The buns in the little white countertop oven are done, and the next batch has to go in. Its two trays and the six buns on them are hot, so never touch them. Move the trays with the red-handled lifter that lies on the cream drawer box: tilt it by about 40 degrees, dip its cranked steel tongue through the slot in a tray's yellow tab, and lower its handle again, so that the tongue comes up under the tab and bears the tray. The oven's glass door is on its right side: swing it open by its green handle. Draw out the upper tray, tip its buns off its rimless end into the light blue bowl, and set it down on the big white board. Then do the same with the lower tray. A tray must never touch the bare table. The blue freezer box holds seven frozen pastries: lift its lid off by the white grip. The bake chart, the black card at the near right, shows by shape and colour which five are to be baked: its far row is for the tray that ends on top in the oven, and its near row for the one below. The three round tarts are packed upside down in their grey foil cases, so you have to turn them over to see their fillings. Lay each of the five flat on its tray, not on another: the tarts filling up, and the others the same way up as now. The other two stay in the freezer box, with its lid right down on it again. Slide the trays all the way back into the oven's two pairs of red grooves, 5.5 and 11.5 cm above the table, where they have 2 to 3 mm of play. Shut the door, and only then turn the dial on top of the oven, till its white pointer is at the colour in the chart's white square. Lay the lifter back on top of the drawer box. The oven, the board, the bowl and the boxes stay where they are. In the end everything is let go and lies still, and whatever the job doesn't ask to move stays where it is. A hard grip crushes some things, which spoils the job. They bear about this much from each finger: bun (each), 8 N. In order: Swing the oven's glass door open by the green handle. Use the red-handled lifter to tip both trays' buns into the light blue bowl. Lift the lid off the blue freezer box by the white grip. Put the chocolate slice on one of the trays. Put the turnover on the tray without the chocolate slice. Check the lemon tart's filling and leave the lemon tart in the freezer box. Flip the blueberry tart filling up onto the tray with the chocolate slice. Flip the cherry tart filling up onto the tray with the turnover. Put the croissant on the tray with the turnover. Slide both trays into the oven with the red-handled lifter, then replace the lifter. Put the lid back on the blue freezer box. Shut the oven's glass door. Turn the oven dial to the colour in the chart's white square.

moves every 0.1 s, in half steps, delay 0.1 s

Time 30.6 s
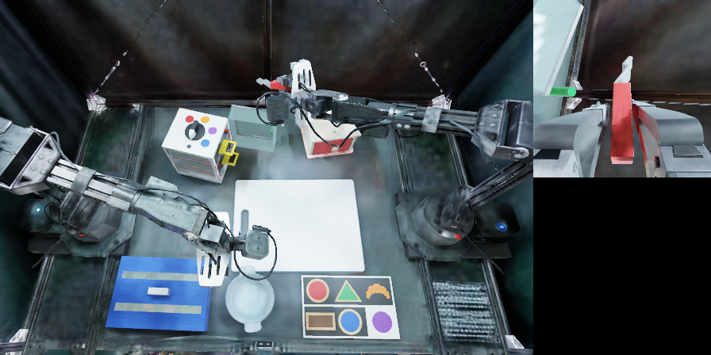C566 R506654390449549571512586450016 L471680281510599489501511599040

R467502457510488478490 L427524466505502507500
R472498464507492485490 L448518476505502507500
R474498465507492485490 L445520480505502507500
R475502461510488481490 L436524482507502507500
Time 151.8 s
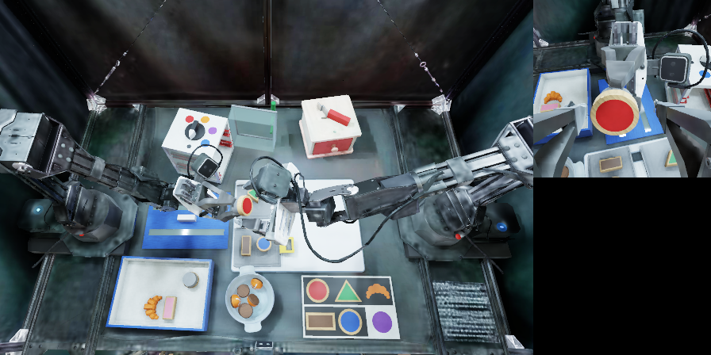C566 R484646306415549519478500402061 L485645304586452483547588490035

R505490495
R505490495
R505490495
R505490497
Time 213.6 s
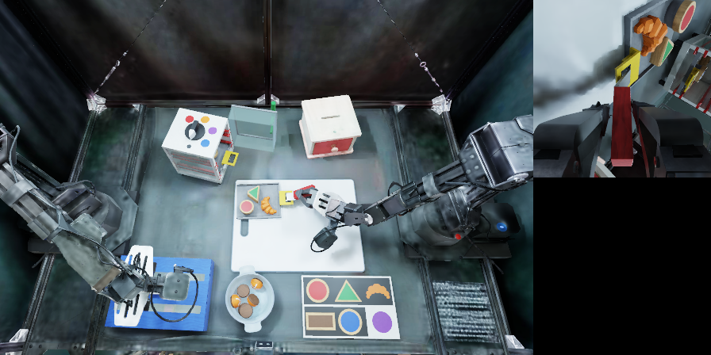C566 R521705334431555547562578500016 L430686268500600500505500600040

R509518498504496523490
R510518500502496521490
R504496499501498514490
R504476501500500508490
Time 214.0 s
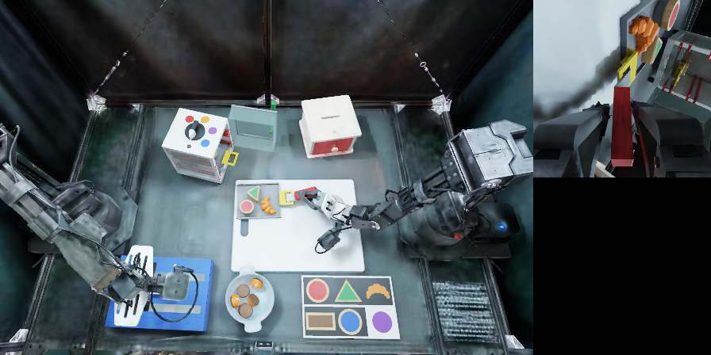C566 R521705333423544546551586502016 L430686268500600500505500600040

R504462503
R504452503501500504490
R504448503501502506490
R506450503501502506490
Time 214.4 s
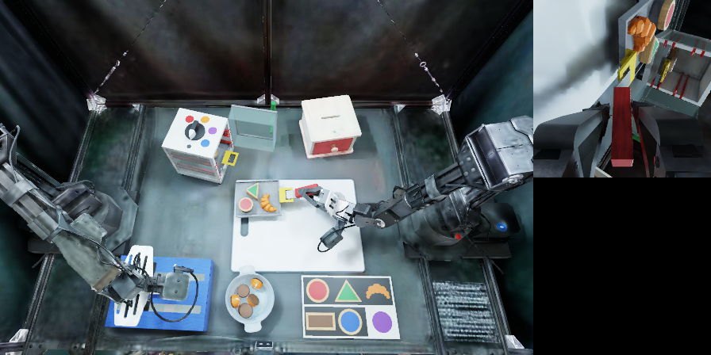C566 R521697333422542546548588502015 L430686268500600500505500600040

R506470503
R504488503
R502500502
R501502504
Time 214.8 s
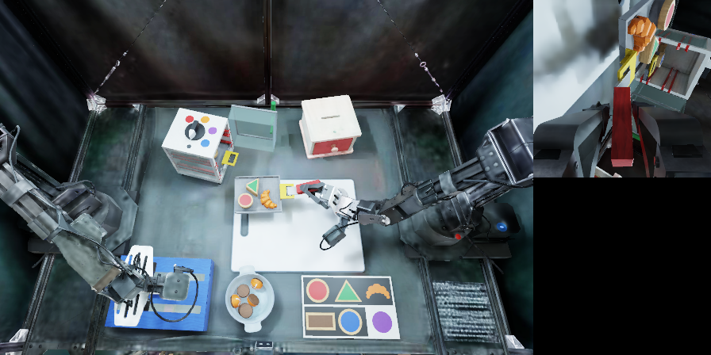C566 R522693333421541546546589502015 L430686268500600500505500600040

hold
hold
R502504502
R502502502
hold
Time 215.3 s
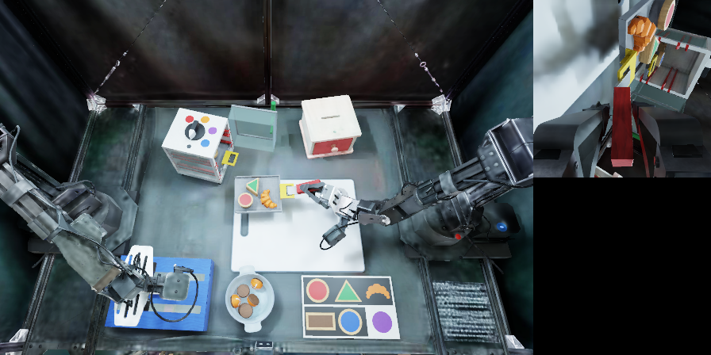C566 R522693333421540546546589502015 L430686268500600500505500600040

R502506502
R502504500
hold
hold
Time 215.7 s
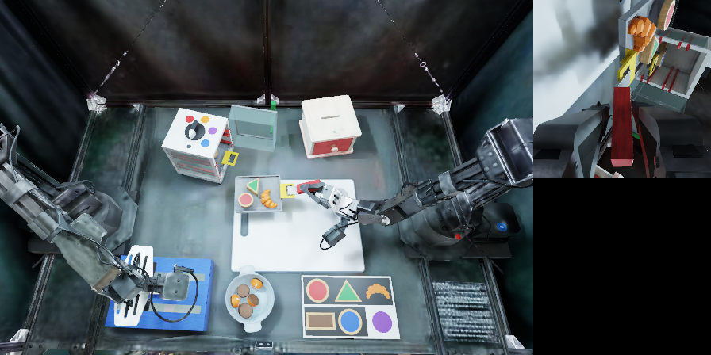C566 R522693334421540547547588502016 L430686268500600500505500600040

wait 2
R510476514498512500490
R519450528498524500490
R527418542498534502490
R526402548495542505490
R504424542493536507490
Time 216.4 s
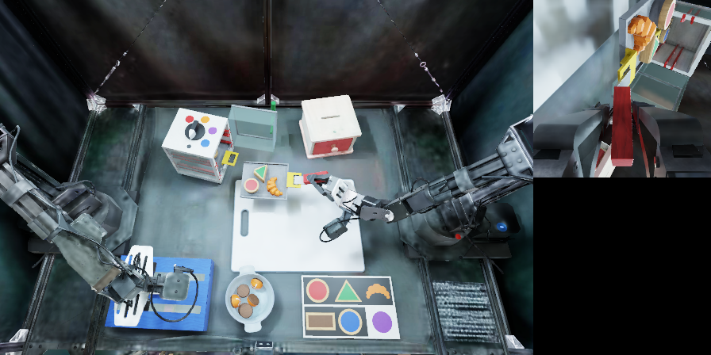C566 R528684341433542561550587495016 L430686268500600500505500600040

R485452536493528507490
R467472524495514505490
R462482519499506506490
R461486513
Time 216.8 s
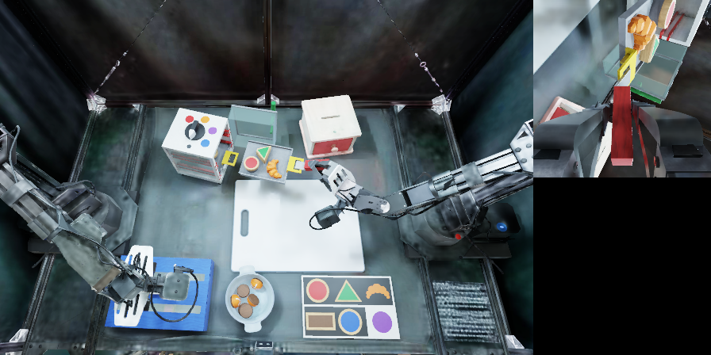C566 R526679345439543567547587487016 L430686268500600500505500600040

R462488509
R466486506
R468486506
R471486505
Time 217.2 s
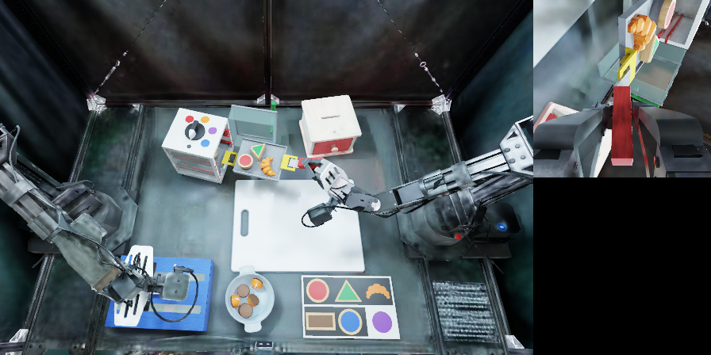C566 R522680346439543567548587488016 L430686268500600500505500600040

R473484505
R475484505
R475486505
R477486504
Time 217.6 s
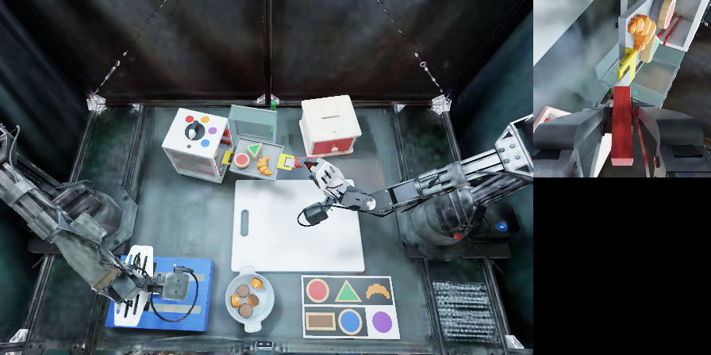C566 R520680347439543567547587487016 L430686268500600500505500600040

R483486505
R485486503
R485484503
R486486501
R485484503
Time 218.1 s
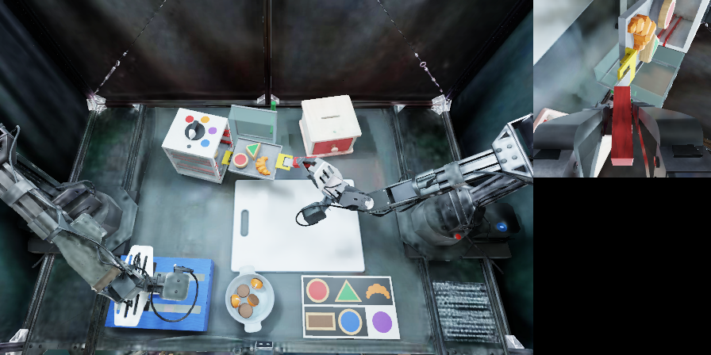C566 R518679347439542567547588487016 L430686268500600500505500600040

R491490502
R493492503
R498496500
hold
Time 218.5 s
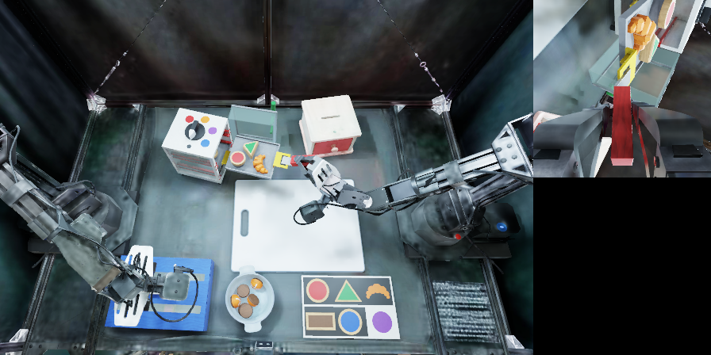C566 R518678347438542567546588487016 L430686268500600500505500600040

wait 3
R493498503
R487498506
R486500508500502500490
R488502508
